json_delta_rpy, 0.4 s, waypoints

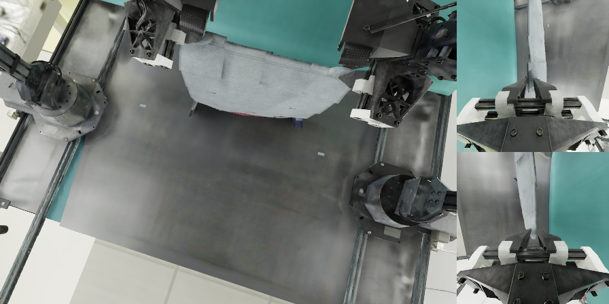R 89 -170 424, 27 38 -88, 96 -1 29, 12. L 88 68 424, 29 -39 -87, -95 -2 -30, 12. Camera -167 -59 804, 22 6 -97, 29 -96 1

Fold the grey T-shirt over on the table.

{"right": {"position": {"x": -51.2, "y": -7.6, "z": -36.6}, "rotation": {"roll": -0.4, "pitch": 8.6, "yaw": 0.4}, "grip": 0.00}, "left": {"position": {"x": -50.6, "y": -7.0, "z": -39.8}, "rotation": {"roll": 0.8, "pitch": 8.8, "yaw": -0.6}, "grip": 0.00}}
